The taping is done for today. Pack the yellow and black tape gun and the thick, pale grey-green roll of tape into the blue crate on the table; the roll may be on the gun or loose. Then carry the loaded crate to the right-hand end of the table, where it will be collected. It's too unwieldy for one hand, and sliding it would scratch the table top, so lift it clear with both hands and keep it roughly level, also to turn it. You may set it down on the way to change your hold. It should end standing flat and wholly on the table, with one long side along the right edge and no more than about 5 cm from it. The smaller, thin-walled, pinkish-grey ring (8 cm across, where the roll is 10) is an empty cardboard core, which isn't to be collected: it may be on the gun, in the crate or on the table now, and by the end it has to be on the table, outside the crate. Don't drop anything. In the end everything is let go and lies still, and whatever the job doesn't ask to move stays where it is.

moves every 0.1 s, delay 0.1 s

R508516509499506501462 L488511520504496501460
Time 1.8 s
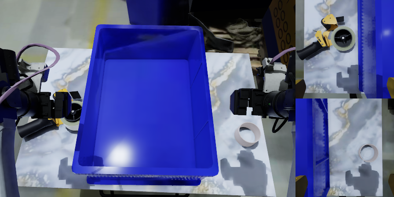C562 R574640320500589545600502497094 L434641322500590544600500499094

R516533518498512502462 L476522539508492502460
R521555521493516503478 L466541549506489502472
R524565521491518503500 L460551552504487502493
R525570521490519502500 L458554551504486502500
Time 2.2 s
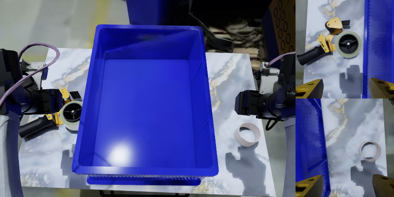C562 R576652323501592538599505487056 L429651329497590544600501505051

R525570519490519502500 L458554549504486502500
R524570517490519501500 L460555545504486501500
R523571514489518501500 L461557542503487501500
R518565508488515501500 L467555532500489500500
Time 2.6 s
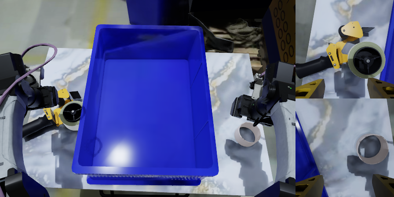C562 R582677326503597522595504470056 L417672341492591540598501518049

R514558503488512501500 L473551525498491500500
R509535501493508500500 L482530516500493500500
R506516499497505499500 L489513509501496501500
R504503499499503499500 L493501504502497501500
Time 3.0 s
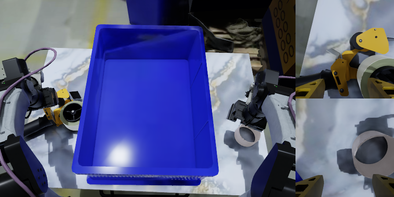C562 R585694327503599510591502460056 L411688348490593536597500526049

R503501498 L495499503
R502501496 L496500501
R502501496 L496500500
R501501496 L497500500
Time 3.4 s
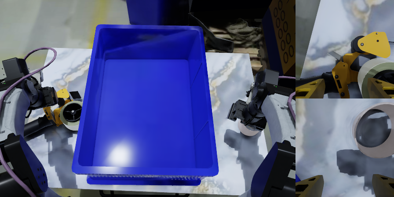C562 R586694328504599511591501458056 L410688349489592537596501527049

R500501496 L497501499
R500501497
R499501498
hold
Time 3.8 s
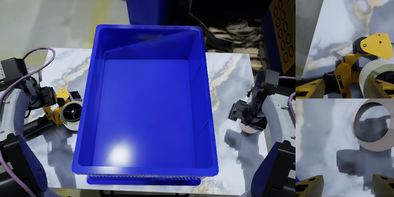C562 R586694328504599511591501458056 L409688349488592537596501528049

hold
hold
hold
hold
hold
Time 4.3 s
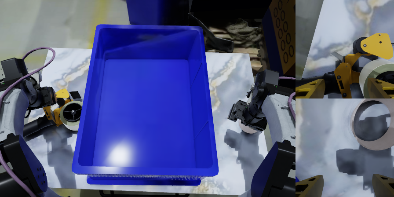C562 R586694327504599510590500457056 L409688348488592537596501528049

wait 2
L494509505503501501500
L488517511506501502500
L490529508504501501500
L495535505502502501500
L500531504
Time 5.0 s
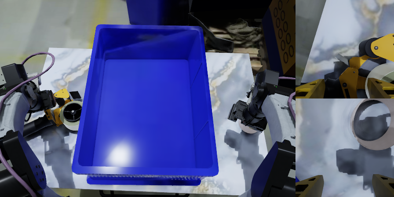C562 R586694327504599510590500457056 L407695348487592538596501530049

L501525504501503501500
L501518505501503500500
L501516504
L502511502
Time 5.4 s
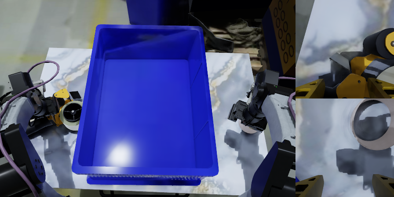C562 R586694327504599510590500457056 L407704347488592536596501529049

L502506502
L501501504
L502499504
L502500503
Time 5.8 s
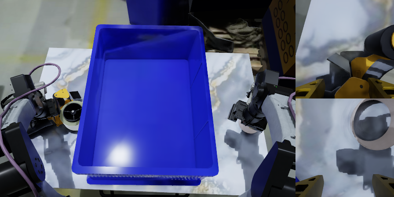C562 R586694327504599510590500457056 L407706347487592537596502529049

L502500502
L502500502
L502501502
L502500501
